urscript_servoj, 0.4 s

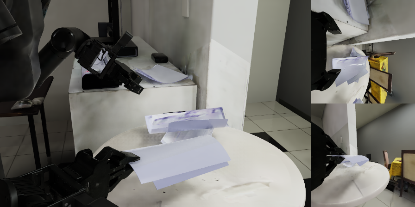R joints 67 -22 -25 -132 -113 35 16, 238 -229 146, 82 56 -10, -11 -1 -99, 4. L joints 27 13 12 -160 31 79 10, 358 221 150, 80 -13 -58, -16 -99 1, 107. Camera 164 -751 462, 22 91 -35, 97 -23 0
servoj([1.1728, -0.3775, -0.4414, -2.3022, -1.9751, 0.6183, 0.2830]) # right
rq_move(246) # right
servoj([0.4687, 0.2294, 0.2138, -2.7887, 0.5492, 1.3759, 0.1669]) # left
rq_move(0) # left

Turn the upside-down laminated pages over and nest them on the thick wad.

servoj([1.1667, -0.3743, -0.4392, -2.3326, -1.9392, 0.6018, 0.2845]) # right
rq_move(255) # right
rq_move(97) # left
